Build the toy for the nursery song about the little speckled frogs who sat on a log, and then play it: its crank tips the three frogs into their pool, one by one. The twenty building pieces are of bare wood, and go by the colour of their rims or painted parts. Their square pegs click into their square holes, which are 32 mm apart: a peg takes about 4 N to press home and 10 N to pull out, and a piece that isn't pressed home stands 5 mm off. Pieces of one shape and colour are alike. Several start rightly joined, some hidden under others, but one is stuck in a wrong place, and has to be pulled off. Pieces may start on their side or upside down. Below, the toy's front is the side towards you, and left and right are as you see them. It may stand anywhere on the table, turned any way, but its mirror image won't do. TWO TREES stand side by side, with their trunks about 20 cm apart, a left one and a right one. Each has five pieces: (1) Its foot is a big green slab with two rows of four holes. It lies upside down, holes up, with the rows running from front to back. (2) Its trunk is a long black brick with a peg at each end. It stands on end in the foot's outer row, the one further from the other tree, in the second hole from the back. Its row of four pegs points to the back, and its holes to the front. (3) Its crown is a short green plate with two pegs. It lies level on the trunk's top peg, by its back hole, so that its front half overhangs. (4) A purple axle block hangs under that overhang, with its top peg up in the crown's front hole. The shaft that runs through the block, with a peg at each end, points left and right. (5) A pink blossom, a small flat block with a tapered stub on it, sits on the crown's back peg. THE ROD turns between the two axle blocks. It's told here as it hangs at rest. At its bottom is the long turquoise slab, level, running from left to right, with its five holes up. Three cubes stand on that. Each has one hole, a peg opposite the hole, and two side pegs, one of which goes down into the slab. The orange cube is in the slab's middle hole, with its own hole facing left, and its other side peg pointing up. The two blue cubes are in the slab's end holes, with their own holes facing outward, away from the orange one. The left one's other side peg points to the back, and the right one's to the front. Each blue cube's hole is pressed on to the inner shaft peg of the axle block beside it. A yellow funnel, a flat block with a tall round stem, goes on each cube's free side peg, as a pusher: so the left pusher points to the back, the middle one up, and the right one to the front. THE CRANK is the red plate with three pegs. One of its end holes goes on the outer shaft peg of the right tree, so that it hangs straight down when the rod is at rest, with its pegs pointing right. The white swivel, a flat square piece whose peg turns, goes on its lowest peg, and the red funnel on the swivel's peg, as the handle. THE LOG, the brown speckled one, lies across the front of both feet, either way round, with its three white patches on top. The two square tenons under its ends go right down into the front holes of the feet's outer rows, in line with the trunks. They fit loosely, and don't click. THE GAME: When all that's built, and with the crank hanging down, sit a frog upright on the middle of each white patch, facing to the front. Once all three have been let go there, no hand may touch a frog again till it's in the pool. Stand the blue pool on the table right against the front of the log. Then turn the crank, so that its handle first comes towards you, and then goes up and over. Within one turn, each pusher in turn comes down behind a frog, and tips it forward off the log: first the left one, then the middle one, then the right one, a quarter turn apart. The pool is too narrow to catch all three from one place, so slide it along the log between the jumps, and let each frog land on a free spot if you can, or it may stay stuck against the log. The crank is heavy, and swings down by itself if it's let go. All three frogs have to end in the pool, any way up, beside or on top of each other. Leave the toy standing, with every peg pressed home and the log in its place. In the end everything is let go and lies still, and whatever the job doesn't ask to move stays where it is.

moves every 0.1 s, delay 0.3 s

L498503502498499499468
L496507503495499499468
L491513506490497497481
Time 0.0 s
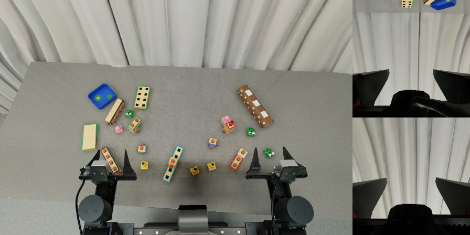C564 R569659298501504600400500501085 L444660299501509600400500501084

L489516509487497496500
L487517510484496495500
L487517511483496494500
L488517510482495494500
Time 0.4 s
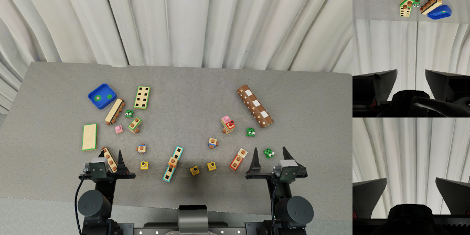C564 R569659298501504600400500501085 L442665300498520598400502498053

L489518509482495494500
L488518509481495494500
L488519508481495494500
L489518507481495494500
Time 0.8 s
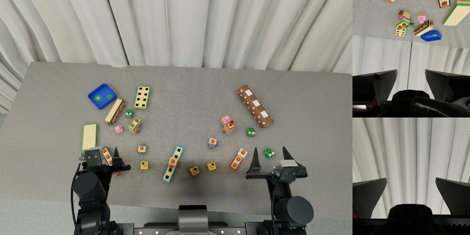C564 R569659298501504600400500501085 L437673304495543590401508490053

L490518507480495494500
L490519506480495494500
L489519505480495494500
L489519505480494494500
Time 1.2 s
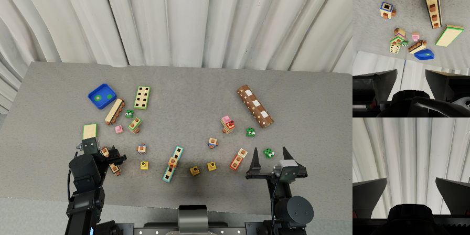C564 R569659298501504600400500501085 L432679307493564576403513481053

L490519505480494494500
L490520504479494494500
L489520503479495494500
L489520503479495495500
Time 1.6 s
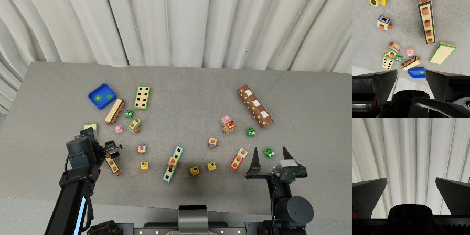C564 R569659298501504600400500501085 L429686310495582557405515471053

L490520502479495495500
L490521502479494494500
L490521501478494494500
L490523501478494494500
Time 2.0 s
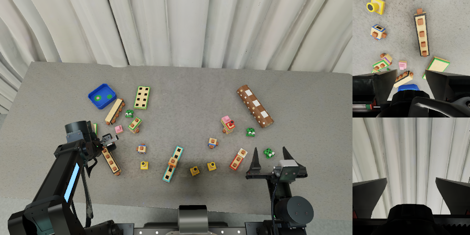C564 R569659298501504600400500501085 L425693312499594534409513461053

L491523500478495494500
L491524498479495494500
L492521497481495495500
L494517496484496496500
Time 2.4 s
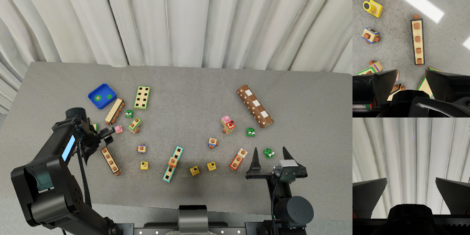C564 R569659298501504600400500501085 L421701315505599509413509452053

L497514496487498497500
L498513495489498498500
L499512494491498498500
L499511495492498498500
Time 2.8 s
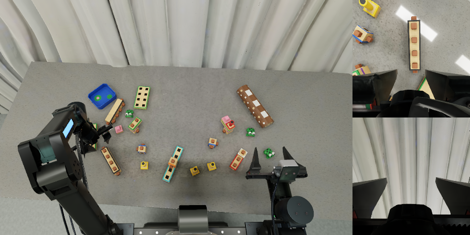C564 R569659298501504600400500501085 L418707317511599490416504446053

L499508495493499498500
L500508494494500499500
L501509494495500499500
L501510494495499499500
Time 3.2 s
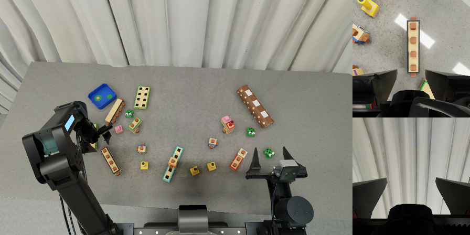C564 R569659298501504600400500501085 L417711317513598483417501444053

L501507495496500499500
L501504495497500499500
L501503495
L501503495
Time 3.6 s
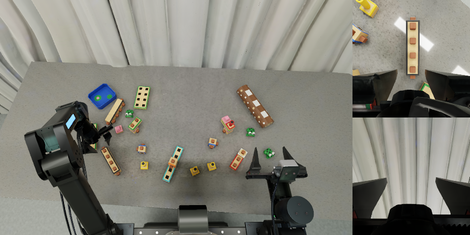C564 R569659298501504600400500501085 L417713316514597480418500443053

L501503495
L501503495
L501502496
L501501498
L500500499
hold
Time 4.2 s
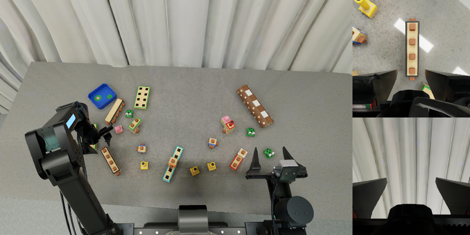C564 R569659298501504600400500501085 L417714316515596478418500443053

hold
L500504499
L501508498
L501514497
L501516497
L501511499
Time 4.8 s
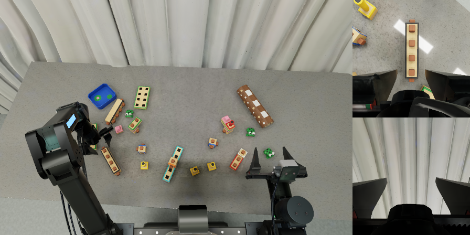C564 R569659298501504600400500501085 L417715315515596477418500443053

L501509499
L501509499
L501510499
L501509500
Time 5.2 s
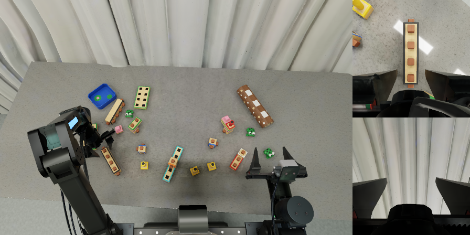C564 R569659298501504600400500501085 L418719313515596477418499443053

L501508500
L501508499
L501508499
L501505500
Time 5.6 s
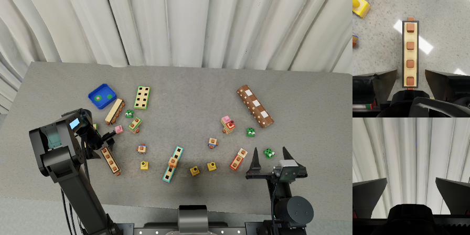C564 R569659298501504600400500501085 L418722313515596477418500443053

L501502501
L501501501500500501460
L500501501500500501460
L500501500500500501460
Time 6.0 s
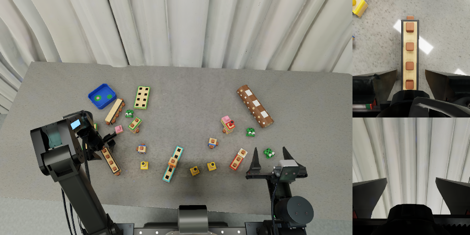C564 R569659298501504600400500501085 L418724312515596477418500443053

L499501500500500501469
L499501500500500501469
L499501500500500501469
hold
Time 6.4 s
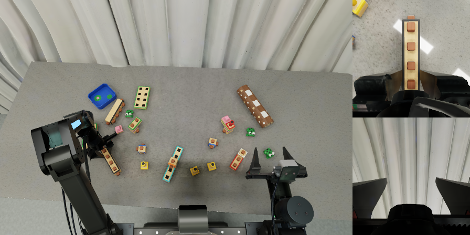C564 R569659298501504600400500501085 L418724312515596477418499443031

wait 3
L499494500
L499488500
L500476503503501501490
L502466506507502500490
L504459514513505501490
L505457520516507502490
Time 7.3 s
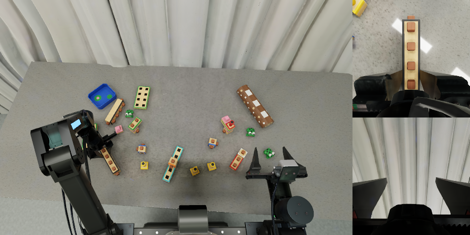C564 R569659298501504600400500501085 L418723312513597478418498443031

L506459526519508503490
L505462529520508502490
L506467532520508502490
L508470534520509503490
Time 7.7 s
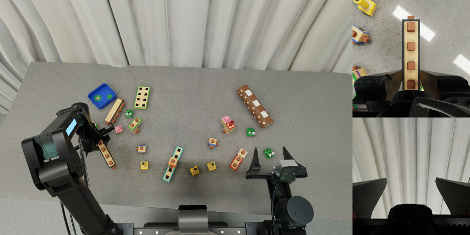C564 R569659298501504600400500501085 L418708318507599493414503448031

L511475536520509503490
L512477537521509503490
L512481538521509503490
L513483540521509503490
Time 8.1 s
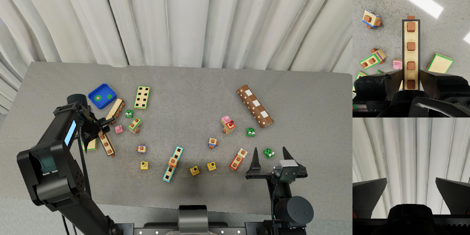C564 R569659298501504600400500501085 L420697329502599516410509458031

L514485541522509504490
L514486542522509504490
L514486543523509504490
L515488543523509504490
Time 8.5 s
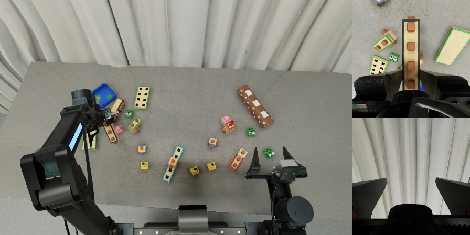C564 R569659298501504600400500501085 L424693341499592538406512469031

L516490542523509504490
L517490542523509504490
L517489543523509504490
L518489543523510504490
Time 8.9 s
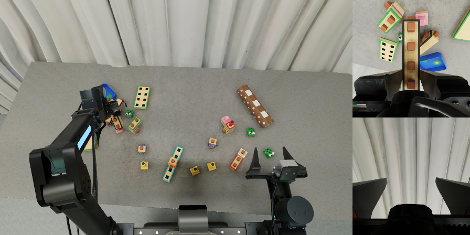C564 R569659298501504600400500501085 L429691354499580560403512481031

L513489530516507503490
L513488529516507503490
L516488535518507504490
L514489529516506503490
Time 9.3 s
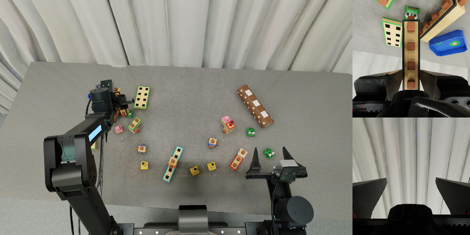C564 R569659298501504600400500501085 L434692368501565576401510493031

L517488528516507503490
L520486532517507503490
L518488529516506503490
L517496513514506503490
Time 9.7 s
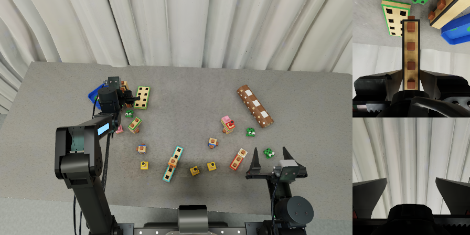C564 R569659298501504600400500501085 L439692377504552585400507500031

L513502502513505503490
L510506498511505503490
L506499500509504502490
L505496503507503501490
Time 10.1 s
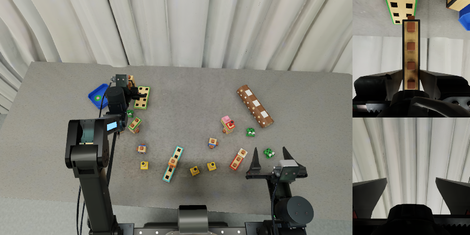C564 R569659298501504600400500501085 L445693384508539592400503507031

L503498504506503501490
L503502503505503501490
L503501503504503501490
L503499503505503500490
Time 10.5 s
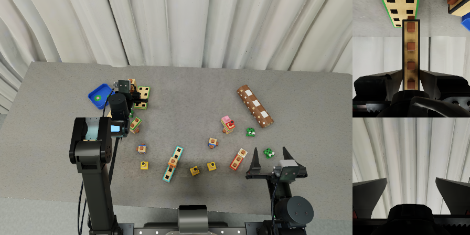C564 R569659298501504600400500501085 L446697383508533594400501509031

L503497503504502500490
L503497503504502500490
L502499502503502501490
L502498502503502500490
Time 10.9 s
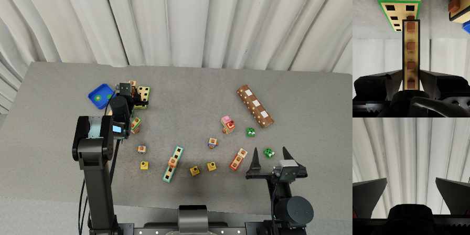C564 R569659298501504600400500501085 L447700383509531594400500510031

L502498502
L502498501
L502498501
L502498501
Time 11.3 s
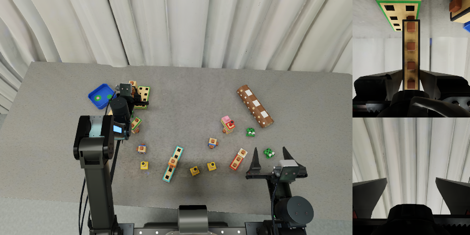C564 R569659298501504600400500501085 L447700383509529595400500510031

L502498501
L502498501
L501498501
L502498501
L502498501
L501498501
L501498501
